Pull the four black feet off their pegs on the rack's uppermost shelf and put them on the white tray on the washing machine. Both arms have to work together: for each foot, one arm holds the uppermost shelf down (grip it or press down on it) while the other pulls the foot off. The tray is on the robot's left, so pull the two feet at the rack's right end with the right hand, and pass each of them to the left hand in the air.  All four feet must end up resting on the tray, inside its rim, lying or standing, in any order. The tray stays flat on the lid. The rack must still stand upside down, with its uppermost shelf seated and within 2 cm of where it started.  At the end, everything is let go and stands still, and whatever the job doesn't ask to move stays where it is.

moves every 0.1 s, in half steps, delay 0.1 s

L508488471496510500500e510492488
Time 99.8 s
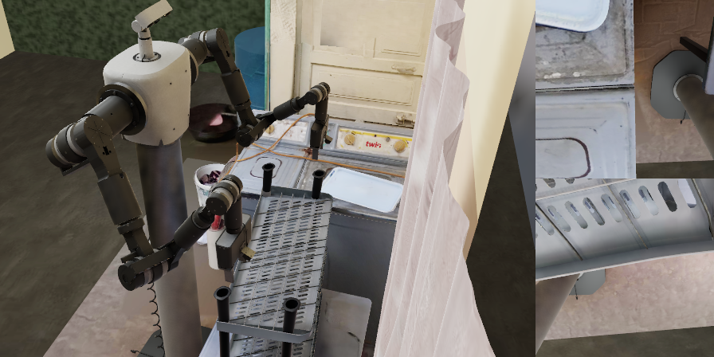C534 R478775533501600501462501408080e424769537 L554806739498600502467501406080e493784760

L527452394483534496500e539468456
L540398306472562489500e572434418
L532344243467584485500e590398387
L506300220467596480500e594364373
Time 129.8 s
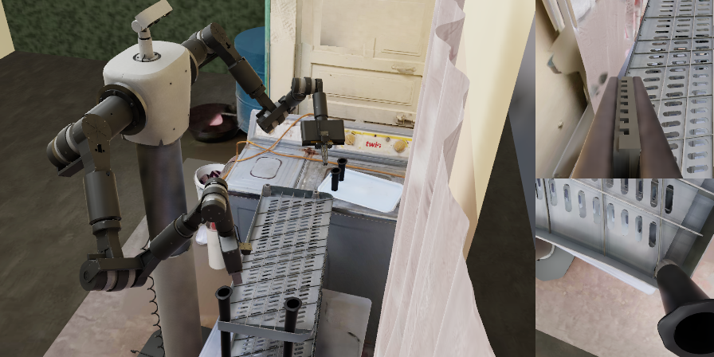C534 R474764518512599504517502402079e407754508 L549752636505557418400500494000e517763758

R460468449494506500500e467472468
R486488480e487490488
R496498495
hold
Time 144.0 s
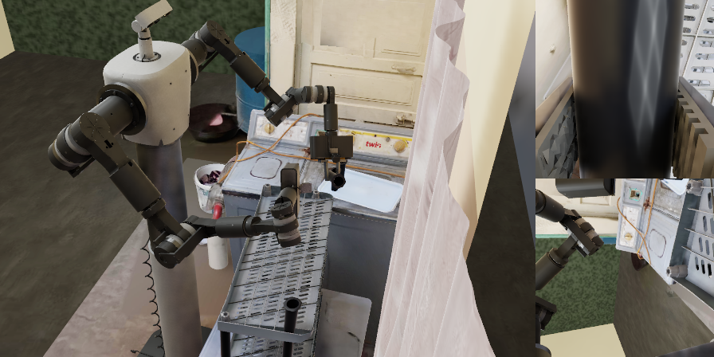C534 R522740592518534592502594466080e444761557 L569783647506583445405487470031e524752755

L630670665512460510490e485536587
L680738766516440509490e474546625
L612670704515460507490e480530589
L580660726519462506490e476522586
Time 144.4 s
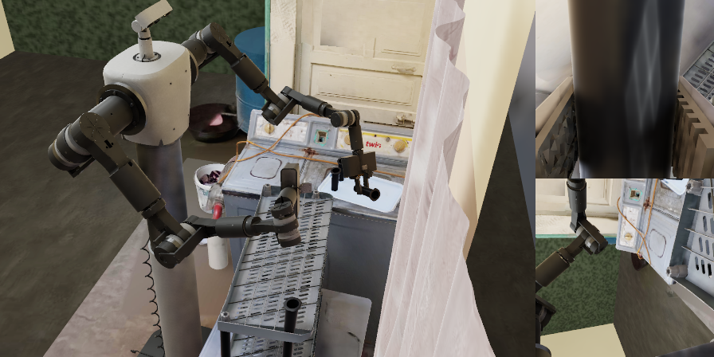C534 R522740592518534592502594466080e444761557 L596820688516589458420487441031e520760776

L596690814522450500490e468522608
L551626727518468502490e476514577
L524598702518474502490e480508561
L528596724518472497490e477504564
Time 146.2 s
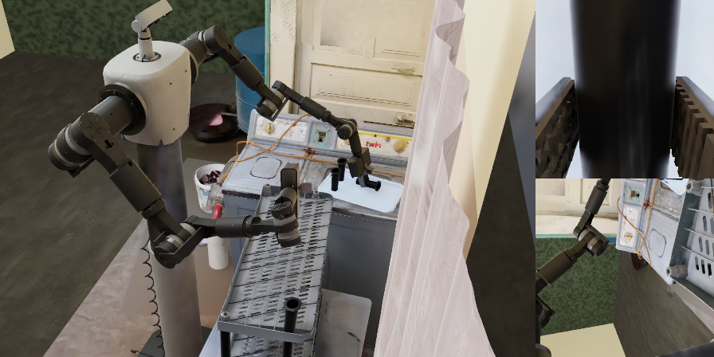C534 R522740592518534592502594466080e444761557 L612860759529594482445501416049e513764797

hold
hold
hold
L500482500
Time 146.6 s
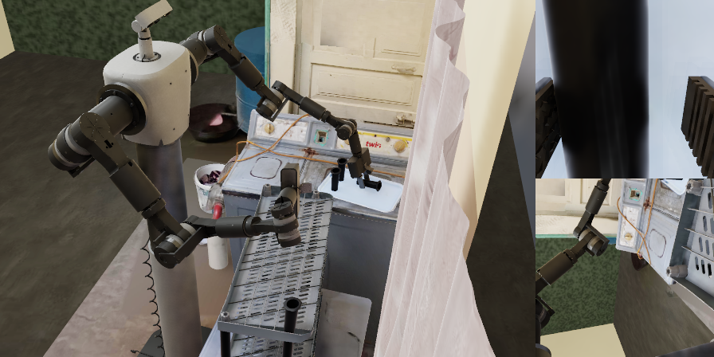C534 R522740592518534592502594466080e444761557 L612860759529594482445501416049e513764798

L500464500
L503432501
L501406504
L496396489
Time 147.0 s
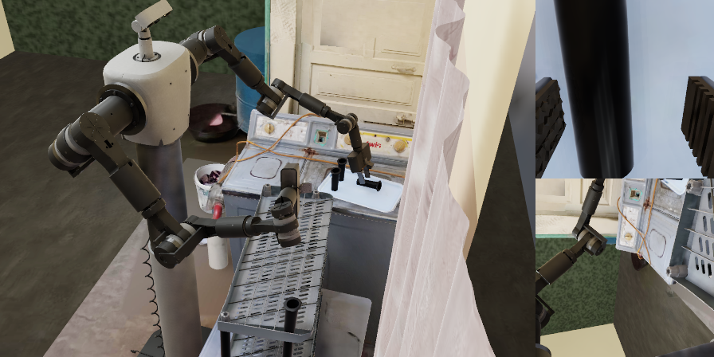C534 R522740592518534592502594466080e444761557 L611847758528594482445500416049e512762802

L493392477
L478412446494510496460
L462434427491516493460
L454442421489518493467
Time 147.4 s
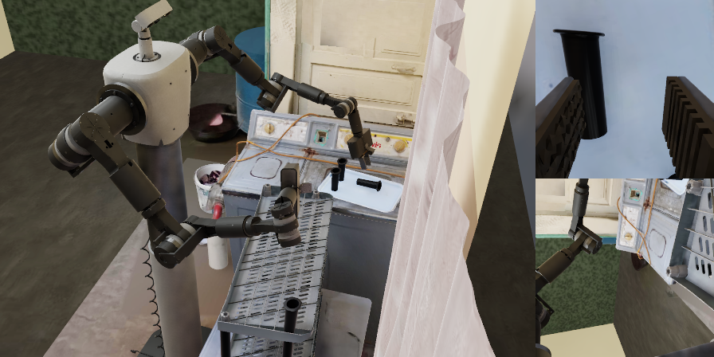C534 R522740592518534592502594466080e444761557 L607828747529593477441499419012e512760808

L451442420489520493487
L453440419488518492500
L453442419489518493500
L451444420489520493500
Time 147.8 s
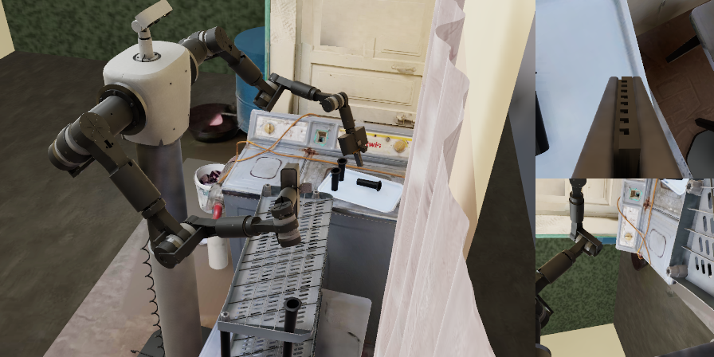C534 R522740592518534592502594466080e444761557 L596816730530589465430496429000e509761810

L454440417489520493500
L451442416489518493500
L452442418487518494500
L451440416487518494500
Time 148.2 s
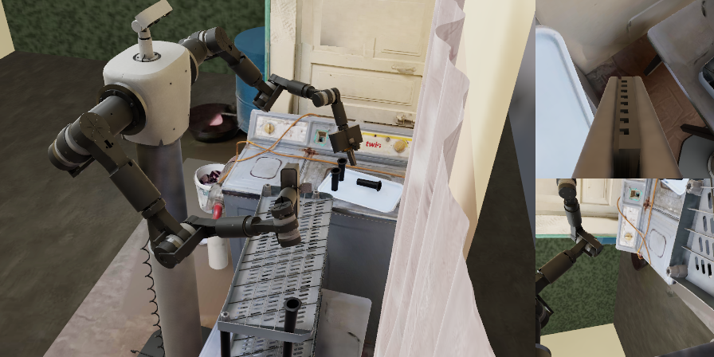C534 R522740592518534592502594466080e444761557 L586804714528584454421494439000e510762809

L454440417488518492500
L451438414488520492500
L451438416489520493500
L453440415487518494500
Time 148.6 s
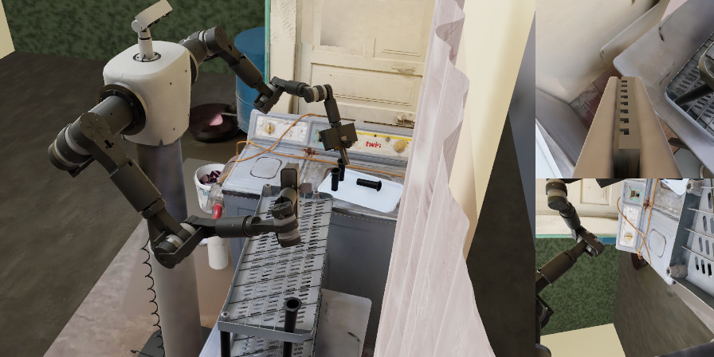C534 R522740592518534592502594466080e444761557 L576791696525579444413494452000e512763803

L453438415487518494500
L451438416489518493500
L452438418489518493500
L451438416487520494500e521488460
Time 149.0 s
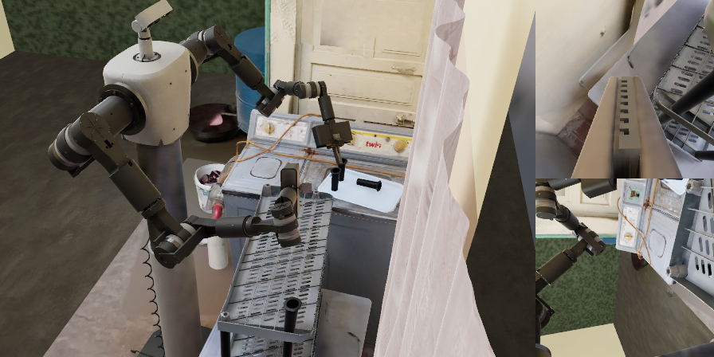C534 R522740592518534592502594466080e444761557 L566779678520573434407494464000e515763795

L451438416486520492500e523486457
L452438418488518492500
L451438416489518493500
L451436414489520493500
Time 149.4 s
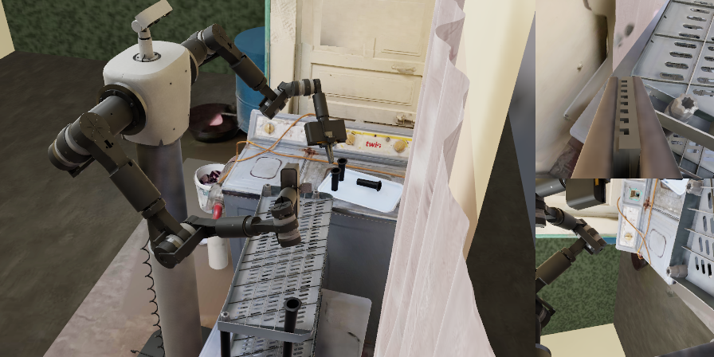C534 R522740592518534592502594466080e444761557 L556766661514566426402496478000e519761785

L451436416489520493500
L451438416489518493500
L451438416486518492500
L471462451492510496500e512482470
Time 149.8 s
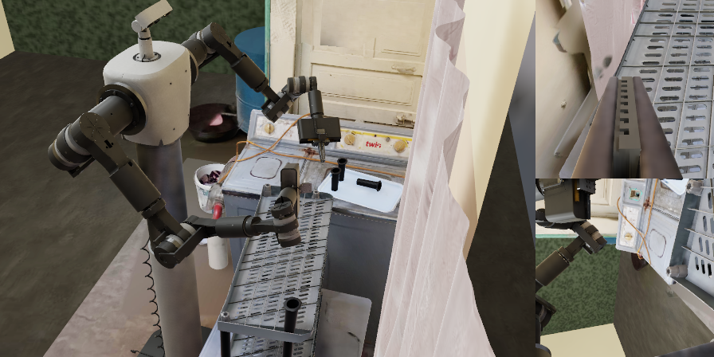C534 R522740592518534592502594466080e444761557 L545753643506558419400501493000e522758774

L491488486e509488495
hold
hold
hold
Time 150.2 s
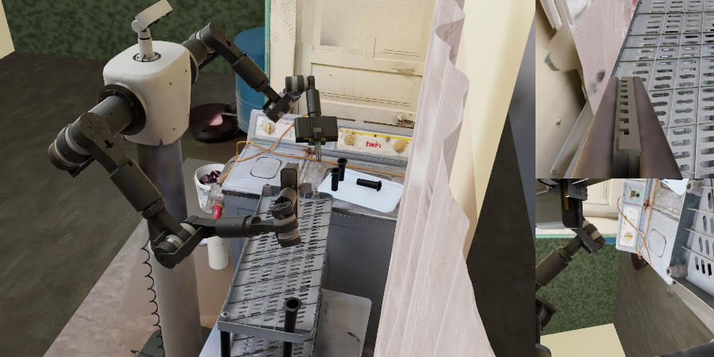C534 R522740592518534592502594466080e444760556 L544751640505557418400500494000e523757770

R502506493496502500500e498498494
R508524471482504496500e496494478
R516546441464504490500e495484457
R521560407452504486500e491474437
R520566371441504486500e486466422
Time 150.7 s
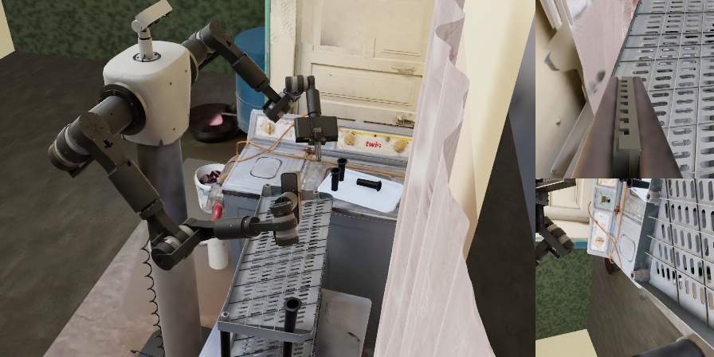C534 R524749581523553582507583445080e442757548 L544751640505557418400500494000e523757770

R514568337431502487500e481460415
R501558309426500491500e477454410
R489544293426500496500e472450412
R474526288430498501500e467450418
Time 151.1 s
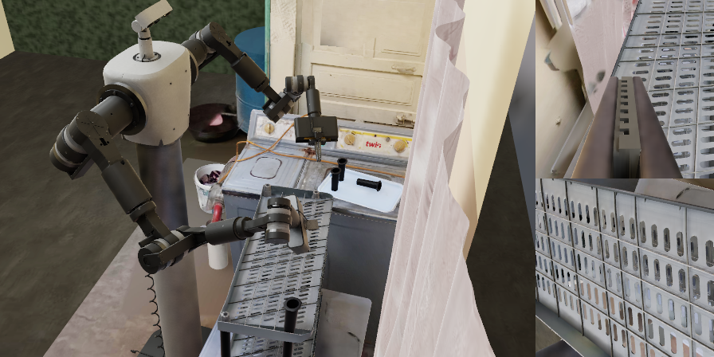C534 R526763543528586543513541410080e438749532 L544751640505557418400500494000e523757770

R463510298437496504500e468452426
R460498325447498507500e469460439
R463490367462498508500e475468456
R475490422478498504500e484480474
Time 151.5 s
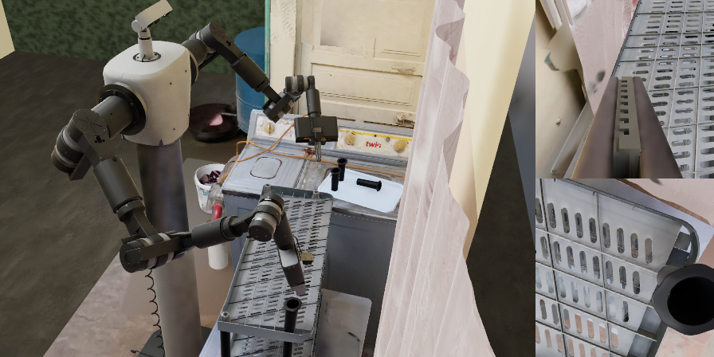C534 R518764506523597508515504401080e433742520 L544751640505557418400500494000e523757770

R491494471492500501500e492494490
R498500494
hold
hold
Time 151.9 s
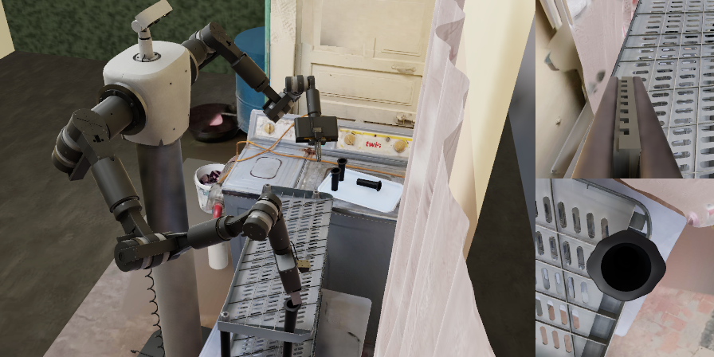C534 R517764502522597504515501401080e431740517 L544751640505557418400500494000e522758768

hold
L499512485e496506489
L496546444500498504500e482524458
L482586394498496507500e462542416
L454620353501494508500e441554383
L421634329503496507500e422554360
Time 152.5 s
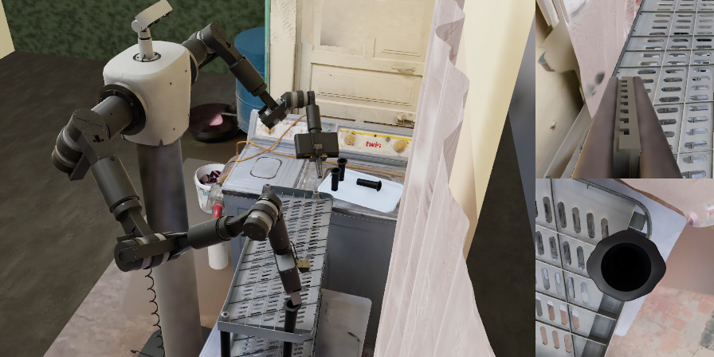C534 R517764502522597504515501401080e431740517 L542768622508558419401498489000e515763755

L388626320501502504500e407546353
L365604326500506500500e401532360
L361578351500508496500e406518379
L379546383498508494500e419508404
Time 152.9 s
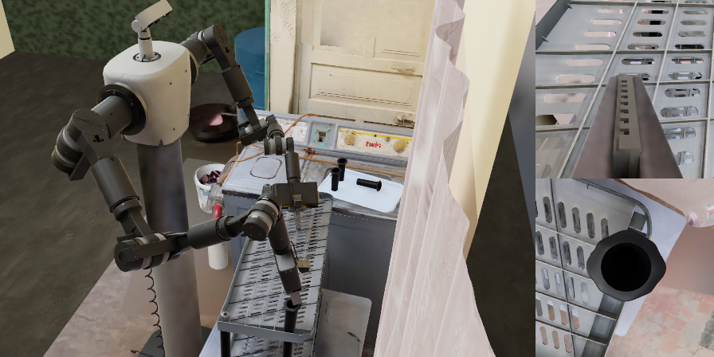C534 R517764502522597504515501401080e431740517 L518791587507558419400500491000e499771730

L422524429499506498500e450500442
L464510473e480498475
L491498493
hold
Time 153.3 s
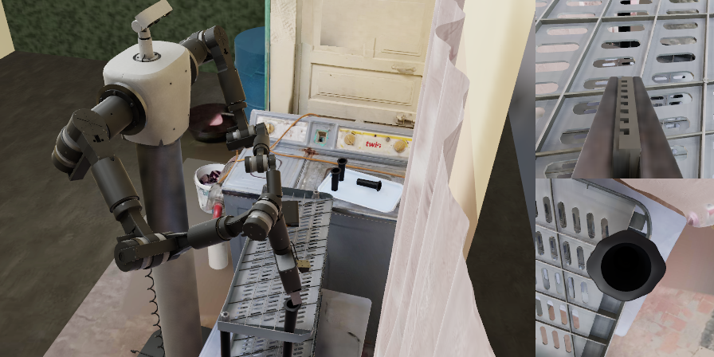C534 R517764502522597504515501401080e431740517 L508794578505558419400501494000e491771720

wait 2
R500508500 L499504503
R502518499 L499508503
R502524499 L500510504
R502524499 L500512504e481514501
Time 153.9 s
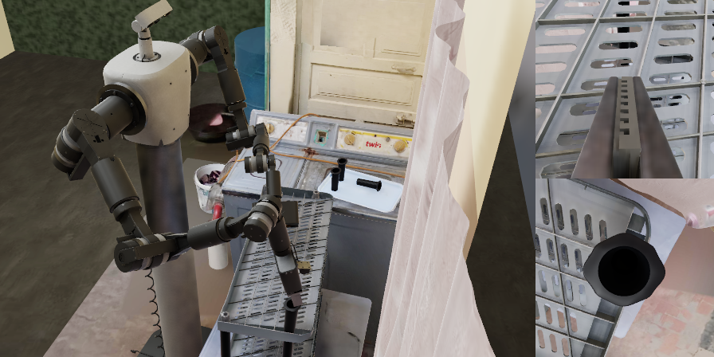C534 R517766502523597504515500401080e431741517 L508794578505557418400500494000e490772721

R502524499 L500512504e479514501
R502524499 L498512505
R501524502 L500510504
R501524502 L500510504
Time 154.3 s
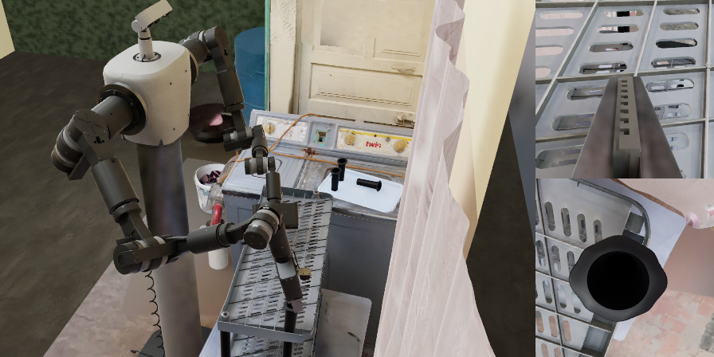C534 R517771501523597504515500401080e430743518 L508797579505558418400500494000e488774721

R500526500500500500491 L500510504
R500528500500500500491 L500512504
R500528500 L500512504
R498528501 L500512504e486510503
